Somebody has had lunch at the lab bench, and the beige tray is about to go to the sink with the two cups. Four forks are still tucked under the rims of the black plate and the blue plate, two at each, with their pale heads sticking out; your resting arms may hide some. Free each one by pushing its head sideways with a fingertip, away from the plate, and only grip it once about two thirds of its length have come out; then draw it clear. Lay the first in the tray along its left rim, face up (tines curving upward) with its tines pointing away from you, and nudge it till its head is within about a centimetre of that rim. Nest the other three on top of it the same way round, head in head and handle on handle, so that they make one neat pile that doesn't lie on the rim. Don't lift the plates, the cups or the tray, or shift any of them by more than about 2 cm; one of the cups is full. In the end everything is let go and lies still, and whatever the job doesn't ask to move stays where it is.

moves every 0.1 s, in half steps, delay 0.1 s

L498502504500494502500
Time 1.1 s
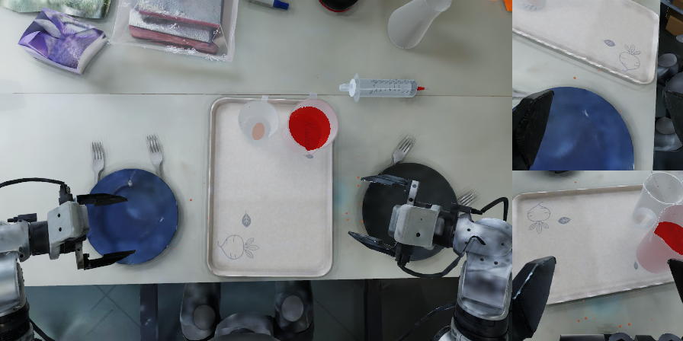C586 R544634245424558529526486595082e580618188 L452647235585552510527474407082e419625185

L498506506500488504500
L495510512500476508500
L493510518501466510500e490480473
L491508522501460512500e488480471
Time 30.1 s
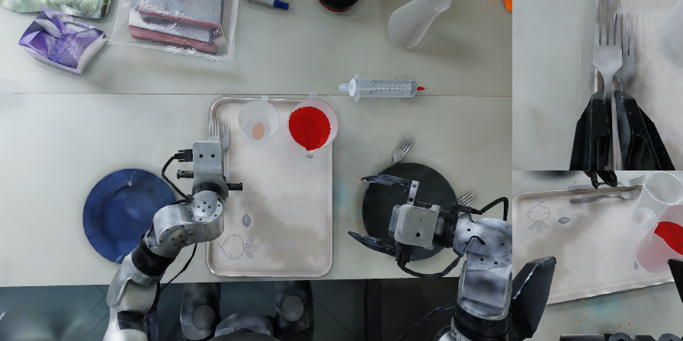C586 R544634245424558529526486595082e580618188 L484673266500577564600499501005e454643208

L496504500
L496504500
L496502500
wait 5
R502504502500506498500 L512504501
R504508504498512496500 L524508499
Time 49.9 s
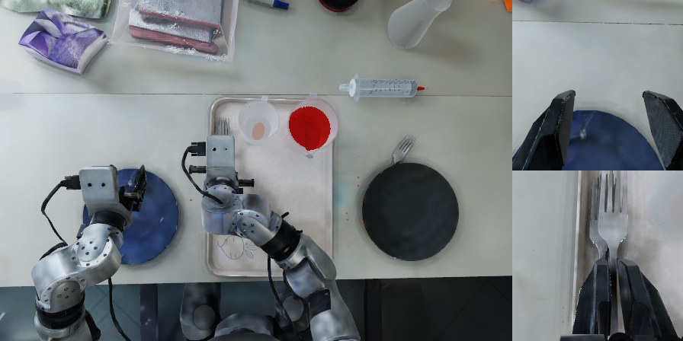C586 R492674268506580560600495497005e528638216 L446656260500565576600498501049e429639192

R496510500
R498510500
R502510500
R502510500
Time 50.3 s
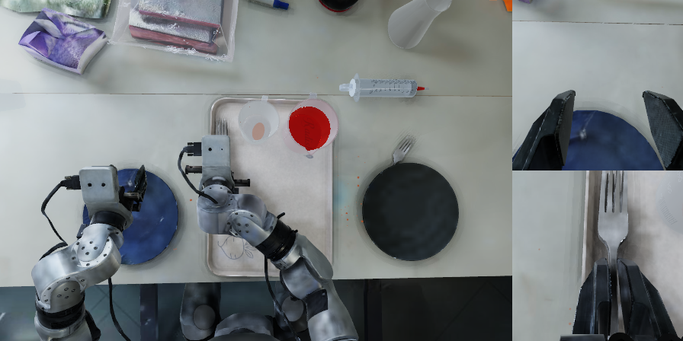C586 R491675268506580560600495497005e527638216 L446656260500565576600498501049e429639192

R502510498
R504510498
R502508498498500500514
R502508498498500498511
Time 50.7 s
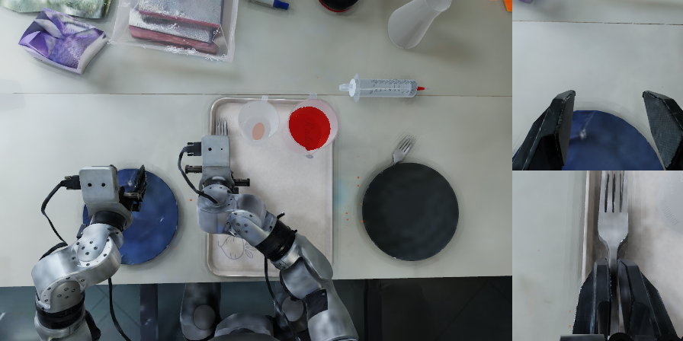C586 R491675268506580560600495497006e527638216 L446656260500565576600498501049e429639192

R504508496498500498508
R504506498
R502504498
hold
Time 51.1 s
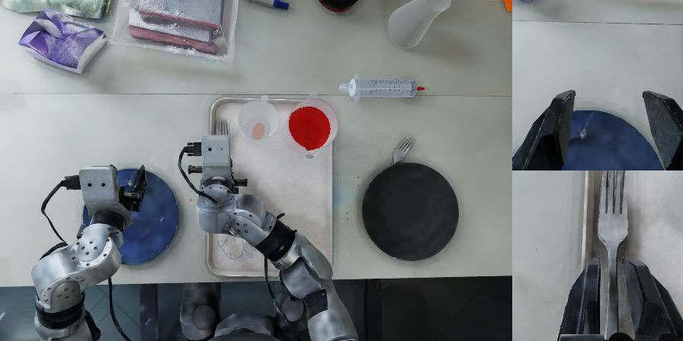C586 R491676268506580560600494497015e527638216 L446656260500565576600498501049e429639192

R504484498
R506466498
R531468490502502500500
R555480481506506502500
R570490476508508502500
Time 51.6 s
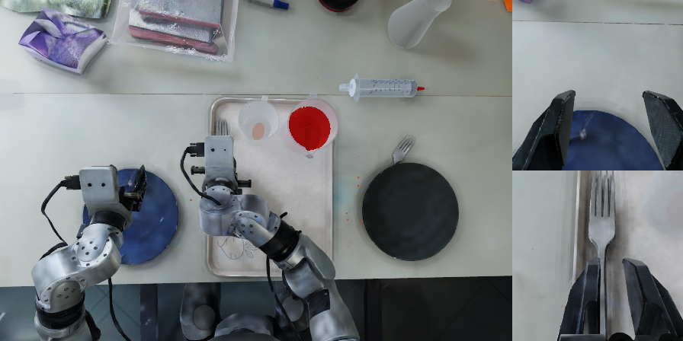C586 R495673267509579560600492495015e529639215 L446656260500565576600498501049e429639192

R567492478508508502523
R567492482508508500523
R573498482506508500514
R547496487504506502500
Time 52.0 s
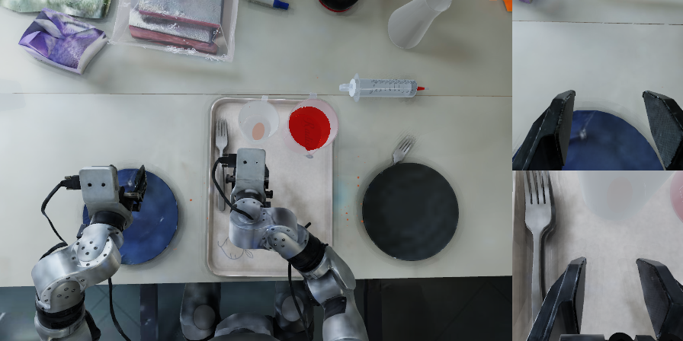C586 R509673263514576563599491489036e539644210 L446656260500565576600498501049e429639192

R549496489504506502500
R559500489504508502500
R579504489506510502500
R550498493504508502500
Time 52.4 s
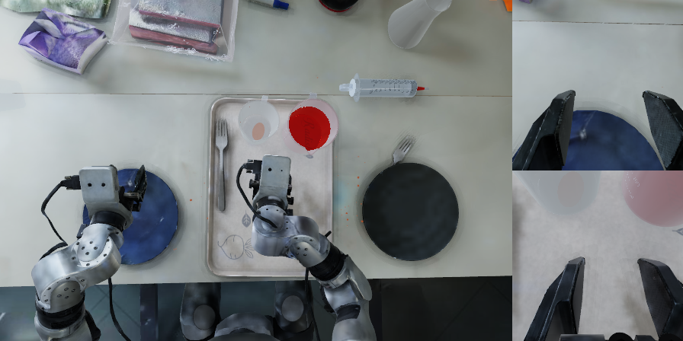C586 R520674261518574564598490484038e547646205 L446656260500565576600498501049e429639192

R550494497504508502500
R562496498504510502500
R582500495504514502500
R554496497504510504500
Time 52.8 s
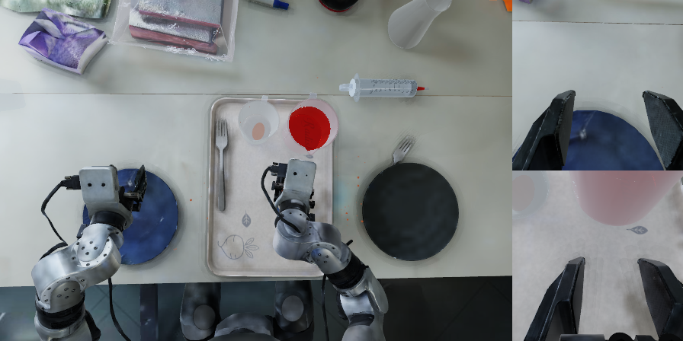C586 R532674260522573565597489478038e554646201 L446656260500565576600498501049e429639192

R554494503502510504500
R566494506502512504500
R586496505500516502500
R560498503500512504500
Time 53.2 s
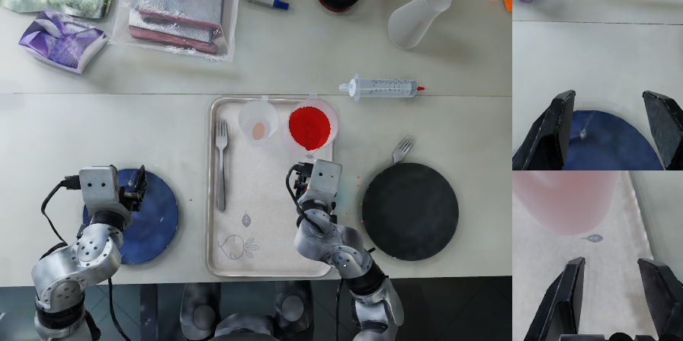C586 R542673260526572565596490472038e560645197 L446656260500565576600498501049e429639192

R560498507500512504500
R570498510500514504500
R589498513498518504500
R564498510498514504500e510494495
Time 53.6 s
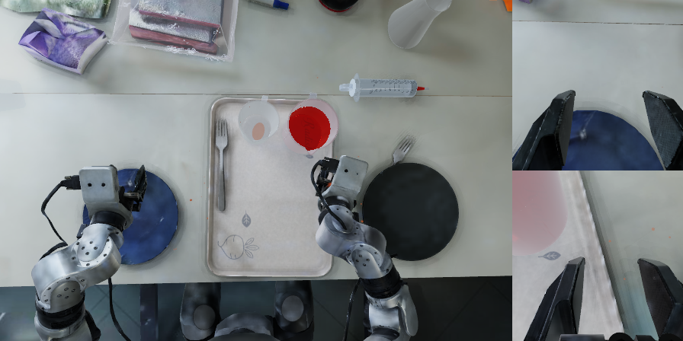C586 R553673262530572563594491466038e565642195 L446656260500565576600498501049e429639192

R563498512498514506500e508492500
R571496516498514506500
R597494522496520502500
R569492518498514502500
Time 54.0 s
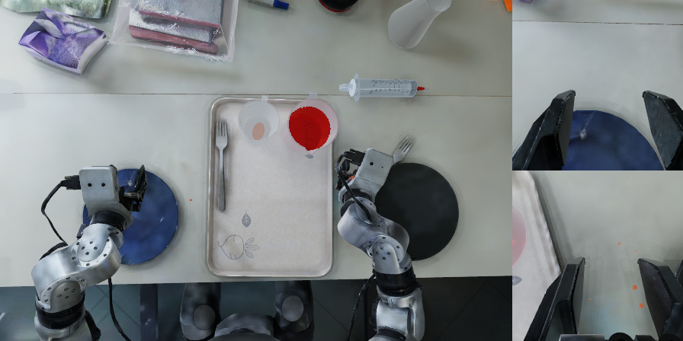C586 R564673264532574560591493460038e567640196 L446656260500565576600498501049e429639192

R567496520496514504500
R573494526496516504500
R586494529496518504500
R567500518496514504500
